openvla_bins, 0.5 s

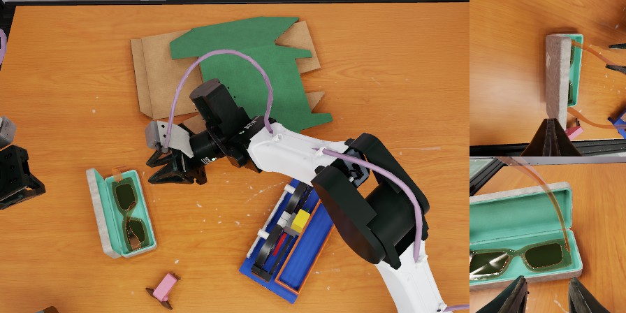R -149 27 843, -87 39 31, -19 -84 51, 33. L -308 50 714, 35 20 92, 87 -43 -24, 0. Camera 850, -2 -40 -92

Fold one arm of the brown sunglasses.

152 125 117 77 163 162 108 139 118 138 123 118 132 0
